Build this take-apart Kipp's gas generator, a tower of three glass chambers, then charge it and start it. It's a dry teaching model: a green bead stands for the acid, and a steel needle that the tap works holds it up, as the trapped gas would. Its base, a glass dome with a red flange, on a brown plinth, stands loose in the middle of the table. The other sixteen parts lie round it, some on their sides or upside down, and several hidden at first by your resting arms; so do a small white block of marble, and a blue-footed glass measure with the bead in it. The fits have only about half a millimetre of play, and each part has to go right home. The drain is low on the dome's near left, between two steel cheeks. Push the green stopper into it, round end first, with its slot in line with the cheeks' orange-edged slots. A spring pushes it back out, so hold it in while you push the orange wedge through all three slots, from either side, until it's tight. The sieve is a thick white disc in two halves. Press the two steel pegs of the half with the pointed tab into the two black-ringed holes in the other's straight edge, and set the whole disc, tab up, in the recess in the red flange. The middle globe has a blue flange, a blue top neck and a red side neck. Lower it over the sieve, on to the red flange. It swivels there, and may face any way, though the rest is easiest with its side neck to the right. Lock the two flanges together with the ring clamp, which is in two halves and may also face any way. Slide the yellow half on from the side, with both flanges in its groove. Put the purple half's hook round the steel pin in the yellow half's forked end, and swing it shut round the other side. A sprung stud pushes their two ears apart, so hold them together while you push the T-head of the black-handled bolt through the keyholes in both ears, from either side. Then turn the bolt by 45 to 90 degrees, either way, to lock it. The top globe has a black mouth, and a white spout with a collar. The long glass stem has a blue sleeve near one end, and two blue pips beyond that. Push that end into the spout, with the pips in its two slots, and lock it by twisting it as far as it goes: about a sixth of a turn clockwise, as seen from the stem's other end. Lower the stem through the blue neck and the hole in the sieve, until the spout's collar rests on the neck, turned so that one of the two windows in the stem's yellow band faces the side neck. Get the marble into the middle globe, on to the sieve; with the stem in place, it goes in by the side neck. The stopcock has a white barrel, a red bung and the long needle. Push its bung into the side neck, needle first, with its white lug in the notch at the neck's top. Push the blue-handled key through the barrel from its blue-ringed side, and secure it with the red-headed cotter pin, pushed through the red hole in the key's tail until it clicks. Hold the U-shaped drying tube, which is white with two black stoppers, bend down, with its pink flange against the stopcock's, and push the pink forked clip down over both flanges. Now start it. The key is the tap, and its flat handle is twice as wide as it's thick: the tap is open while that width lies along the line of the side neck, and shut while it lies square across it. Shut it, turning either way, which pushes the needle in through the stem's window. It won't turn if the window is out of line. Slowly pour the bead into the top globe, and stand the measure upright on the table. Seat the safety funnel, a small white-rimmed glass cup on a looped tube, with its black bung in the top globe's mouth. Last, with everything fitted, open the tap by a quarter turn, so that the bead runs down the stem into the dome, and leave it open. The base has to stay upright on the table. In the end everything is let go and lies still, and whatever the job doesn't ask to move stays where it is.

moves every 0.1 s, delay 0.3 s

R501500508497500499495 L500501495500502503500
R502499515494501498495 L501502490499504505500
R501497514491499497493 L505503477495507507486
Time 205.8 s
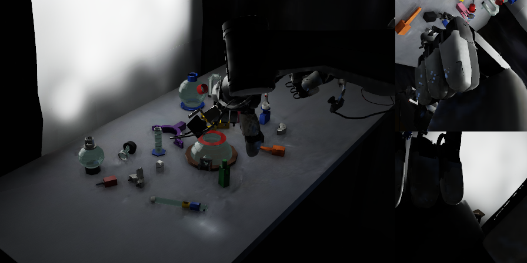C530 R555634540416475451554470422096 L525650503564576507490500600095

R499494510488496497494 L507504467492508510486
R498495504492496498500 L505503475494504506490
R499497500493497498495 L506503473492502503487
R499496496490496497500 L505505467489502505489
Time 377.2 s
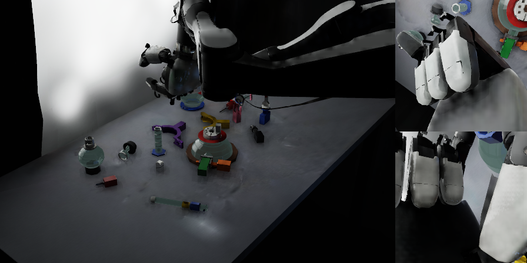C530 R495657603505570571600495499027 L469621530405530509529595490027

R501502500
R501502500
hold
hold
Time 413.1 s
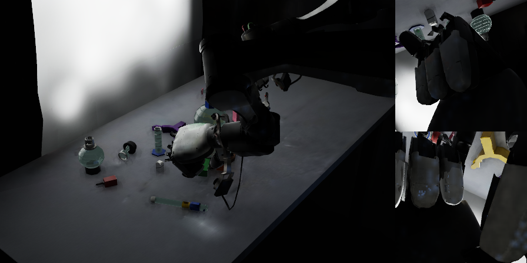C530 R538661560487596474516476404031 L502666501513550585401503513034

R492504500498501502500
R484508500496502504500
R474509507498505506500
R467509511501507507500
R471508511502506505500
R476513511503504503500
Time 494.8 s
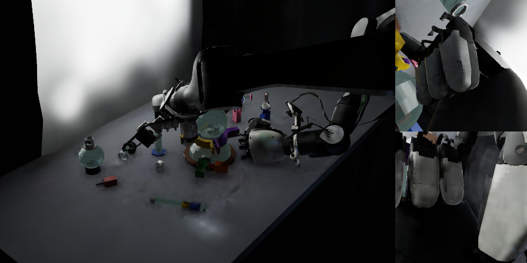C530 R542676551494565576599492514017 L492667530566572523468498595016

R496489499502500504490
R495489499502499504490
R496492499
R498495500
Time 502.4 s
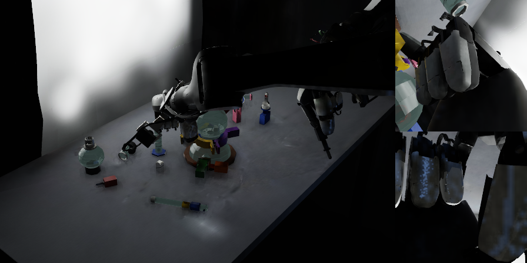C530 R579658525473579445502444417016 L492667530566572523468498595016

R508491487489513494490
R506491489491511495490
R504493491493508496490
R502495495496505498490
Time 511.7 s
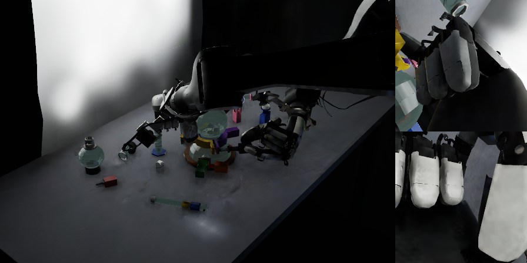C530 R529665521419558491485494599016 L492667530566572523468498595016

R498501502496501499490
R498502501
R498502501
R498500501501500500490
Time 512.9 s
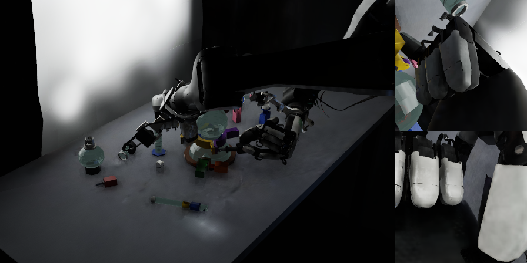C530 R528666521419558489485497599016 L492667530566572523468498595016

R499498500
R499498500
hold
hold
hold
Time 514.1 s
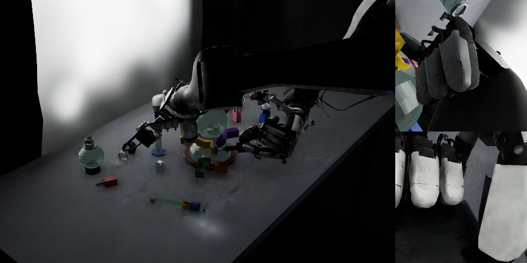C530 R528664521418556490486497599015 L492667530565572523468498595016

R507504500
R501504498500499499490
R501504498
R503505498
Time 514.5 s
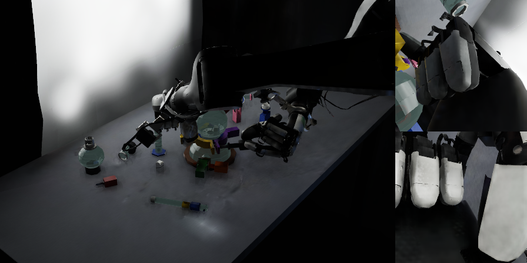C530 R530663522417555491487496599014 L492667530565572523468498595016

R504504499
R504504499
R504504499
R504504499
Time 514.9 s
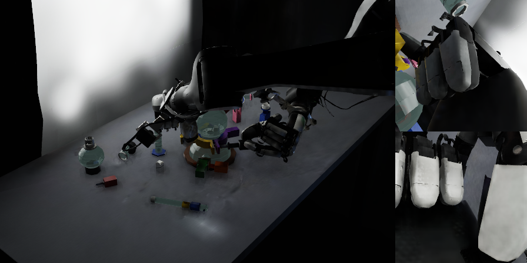C530 R529663522417555491487496599014 L492667530565572523468498595016

R503504499
R502503500
R501502500
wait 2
R501500500499500500490
R501500499497500499490
R500501499496500499490
R499500499497500500490
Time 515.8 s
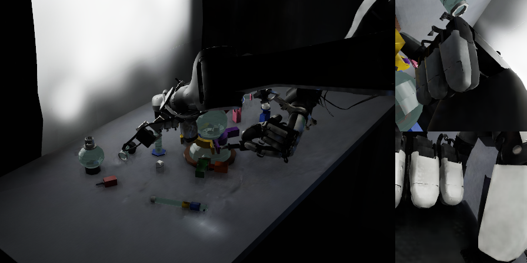C530 R530664522417555490486496599014 L492667530565572523468498595016

R498500500
R497500500501500500490
R497500501503500501490
R497499501504500501490
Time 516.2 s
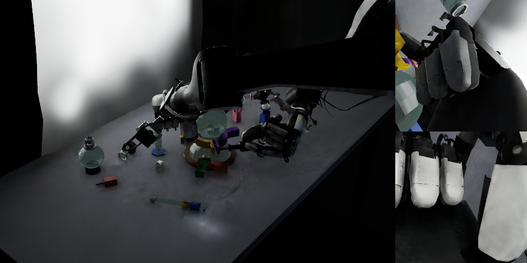C530 R530664521418556488486500599014 L492667530565572523468498595016

R497498502505500501490
R497497501505500502490
R497497500504500502490
R497496498
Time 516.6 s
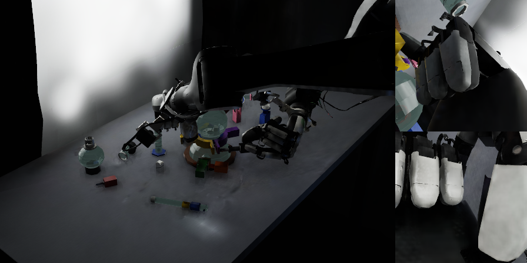C530 R529665521418557490485496599014 L492667530565572523468498595016

R497496498
R496496497498500501490
R497497498496500500490
R497498499495501499490
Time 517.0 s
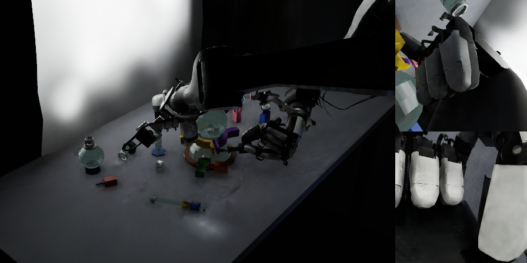C530 R529665521418556492485492599014 L492667530565572523468498595016

R497499501495501499491
R497500501495501500491
R497500502497500500491
R497501501
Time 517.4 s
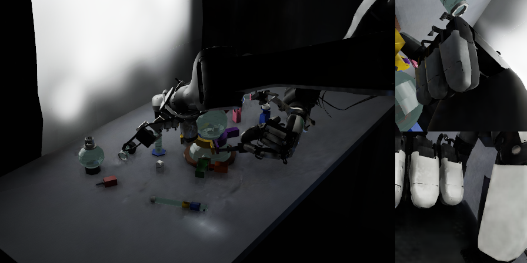C530 R529665521418557490485497599013 L492667530565572523468498595016

R496499501
R495497501502501501491
R495496500503501502491
R495497500504501502491
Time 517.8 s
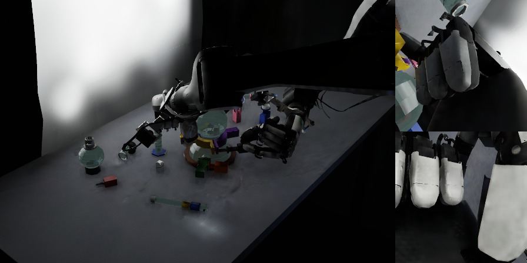C530 R528665521419557488485500599013 L492667530565572523468498595016

R497497499
R497496500
R497496501
R497496501
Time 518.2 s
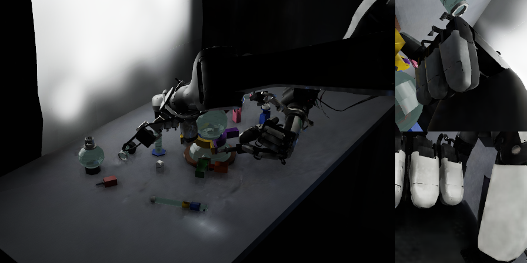C530 R528665521418556490485496599013 L492667530565572523468498595016

R497496500
R497497500
R497497501
R497498501
R498499501
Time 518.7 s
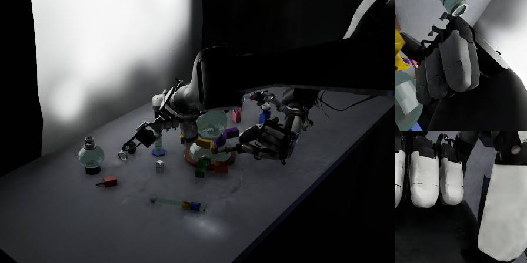C530 R528665521418556490485496599012 L492667530565572523468498595016

R498499501
R502502500
R504504499
R503503499
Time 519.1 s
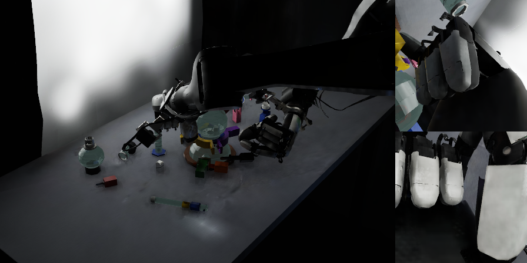C530 R526663521417555491487496599000 L492667530565572523468498595016

R500500500
hold
hold
hold
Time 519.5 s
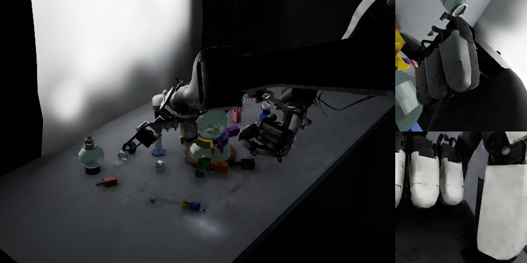C530 R526663521417555490486496599000 L492667530565572523468498595016

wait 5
R507490501500502502538
R514480502500504505538
R512475508500507507531
R508479515501509507519
R501490517501508506512
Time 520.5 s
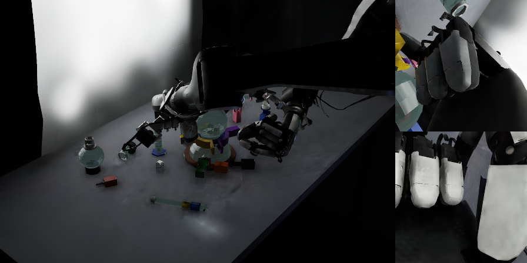C530 R528660521415552492488495599017 L492667530565572523468498595016

R498500515502506504508
R497504510502504502506
R496504507502502502505
R496503506501502502505
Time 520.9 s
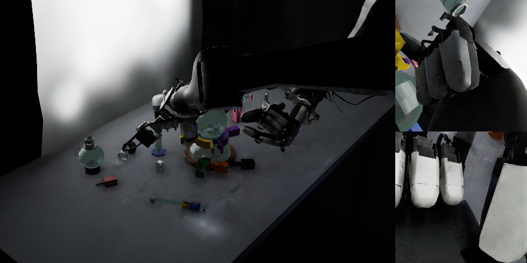C530 R529654527410543502499493600031 L492667530565572523468498595016

R496503506501502502505
R497503505501502502500
R497503505501502502500
R499503502
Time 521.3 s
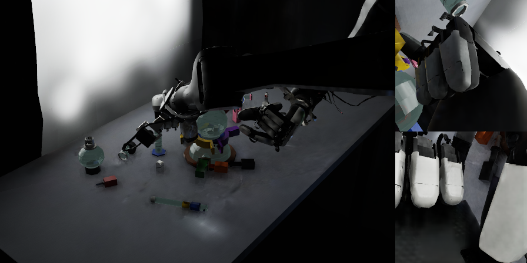C530 R527655530409540506502490600032 L492667530565572523468498595016

R500502500
hold
hold
hold
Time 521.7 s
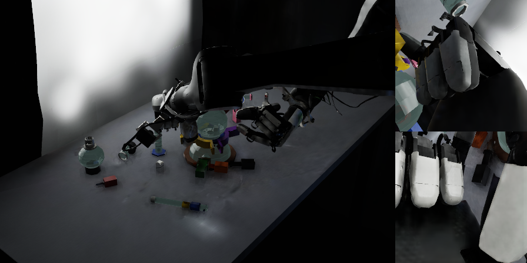C530 R526655531408539508504489599032 L492667530565572523468498595016

R504507494499498497500
R507514489499497494500
R512523484499496490500
R514528480498495488500
R513524483499496490500
R510522484499496492500
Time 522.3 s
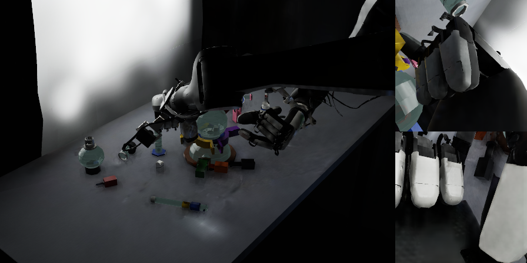C530 R528660528411546505501491600032 L492667530565572523468498595016

R507521487499497492500
R506519488499497493500
R504513491499498495500
R500511493499499497500
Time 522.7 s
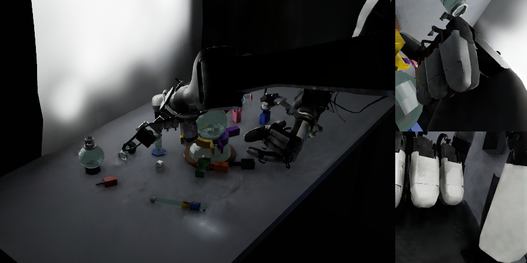C530 R533669522418557499494493600032 L492667530565572523468498595016

R497510494499499498500
R497510495500499498500
R497508495500499498500
R496506496
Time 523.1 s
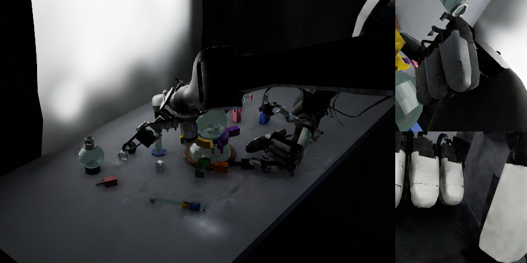C530 R533674520421562498492494600032 L492667530565572523468498595016

R495505497
R494506497
R494507497
R494507497501500500466
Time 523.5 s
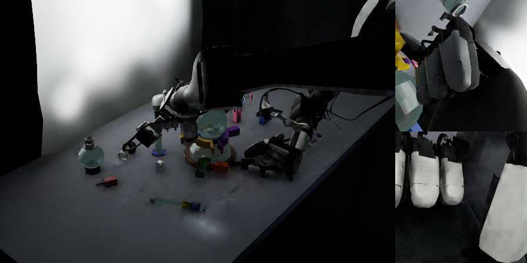C530 R533677519423564496491496600032 L492667530565572523468498595016

R495507497502500500466
R495506498503501500481
R496506498503501500486
R496506498503501500486
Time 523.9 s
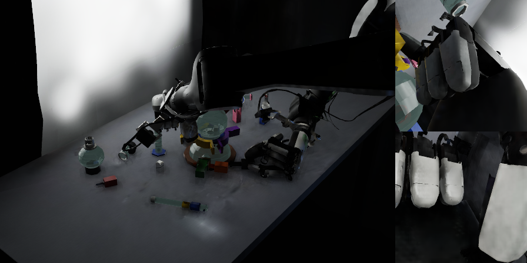C530 R532677519423564493489498599018 L492667530565572523468498595016

R496506498503502500486
R496506498503502500490
R496506498503501500490
R496506498503501500490
R496506498503501500490
R496506498503501500490
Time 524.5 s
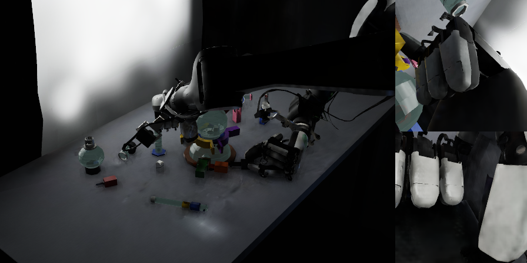C530 R532677519423564493489498599018 L492667530565572523468498595016

R496506498503502500490
R496506499503502500490
R496506498
R496506498
R496506498
R496506498
R496506498
R496506498
R496506498
R496506498
R504501501502501500490
R511496504502500499490
R510485507501498498490
R510476508499496498490
R503471511499496500490
R495470511498497500490
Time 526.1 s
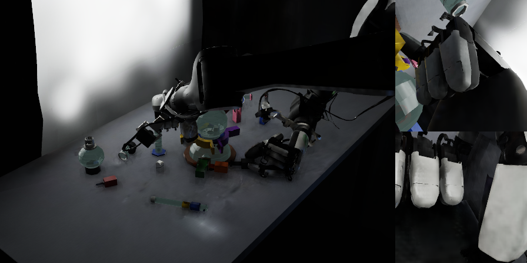C530 R534676519425566494489496599018 L492667530565572523468498595016

R492479506
R492487502
R493493499
R494494498
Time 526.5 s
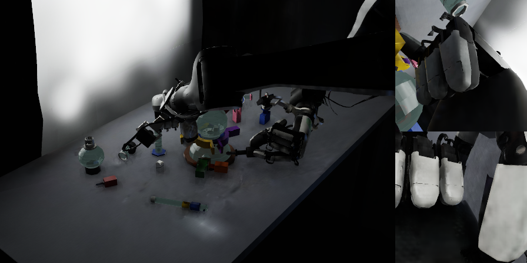C530 R534667523426567490485499599018 L492667530565572523468498595016

R495495498
R497496499
R499498499
R499498498
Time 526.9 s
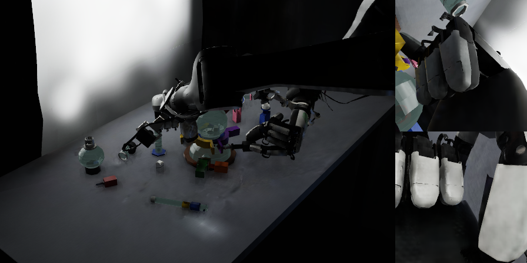C530 R532666523426567490485498599018 L492667530565572523468498595016

R499498498
R499498499
hold
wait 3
R499500499500499499490
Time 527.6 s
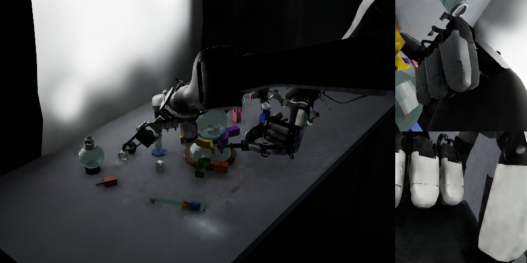C530 R532665523426566490485498599018 L492667530565572523468498595016

R499500500500499498490
R497499500
R497500501
R497501501
R498501500
R497501500
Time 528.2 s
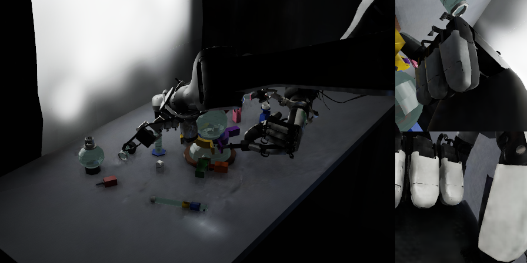C530 R532665522427567489484499599018 L492667530565572523468498595016

R497501500
R497501500
R497501500
R497501500
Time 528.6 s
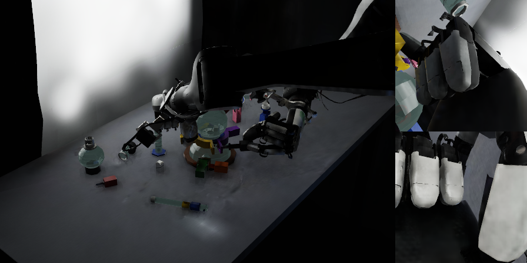C530 R531665522427567488483499599018 L492667530565572523468498595016

R497501500
R497501500
R497500500
R498500500
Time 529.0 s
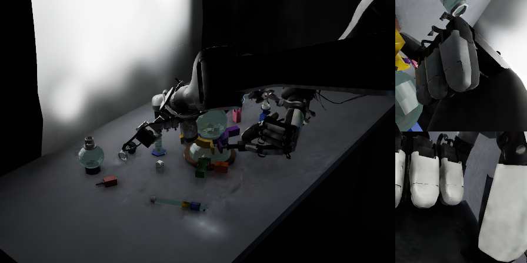C530 R530665522427567488483499599018 L492667530565572523468498595016

R497501500
R497501500
R497501500
R498501500
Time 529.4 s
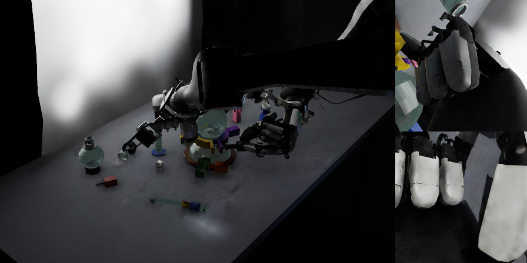C530 R529665522427567489484499599018 L492667530565572523468498595016

hold
hold
hold
R498501501
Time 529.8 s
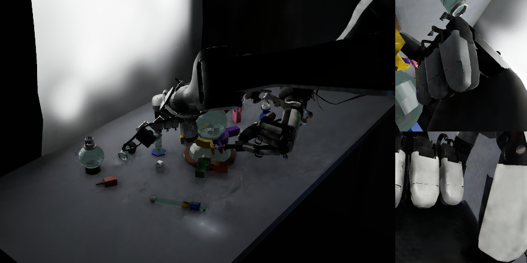C530 R528665522427567489484499599018 L492667530565572523468498595016

R497500501
R497500500
R497500499
R497501499
R496501499
R496501499
